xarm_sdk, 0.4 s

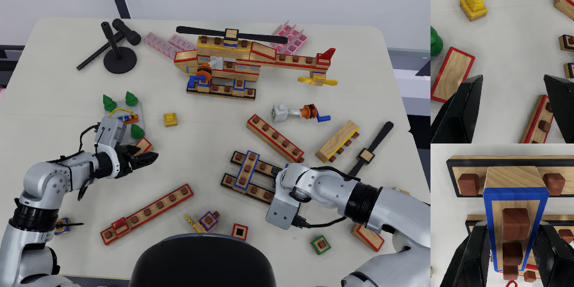R 255 -164 41, 18 -9 -98, 38 93 -1, 31. L 317 155 91, 51 -57 -65, -41 -82 40, 54. Camera 63 -5 700, 42 1 -91, 1 -100 0
right.set_servo_cartesian([255.1, -163.7, 41.4, -179.2, 11.5, 158.1])
right.set_gripper_position(326)
left.set_servo_cartesian([317.2, 154.6, 90.6, 148.2, -40.6, -4.3])
left.set_gripper_position(563)

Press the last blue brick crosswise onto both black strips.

right.set_servo_cartesian([247.1, -164.2, 25.4, -178.2, 9.1, 158.5])
right.set_gripper_position(0)
left.set_servo_cartesian([317.2, 154.7, 90.5, 148.3, -40.5, -4.3])
left.set_gripper_position(571)
